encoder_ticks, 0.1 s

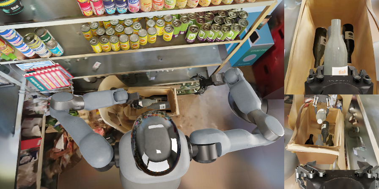R joints -42 18 -3 84 22 15 -66, 411 -331 -251, 13 64 -75, 99 0 17, 103. L joints -11 -50 87 -99 -44 25 16, 359 15 -390, 4 -46 -89, -100 2 -5, 57. Camera -9 31 951, 31 -1 -95, -9 -100 -2
1566,2252,2012,3003,2299,2214,1296,103,1919,1479,3040,926,1545,2329,2225,57

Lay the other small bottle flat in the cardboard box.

1566,2252,2012,3003,2299,2214,1296,103,1900,1438,3076,952,1516,2347,2224,16
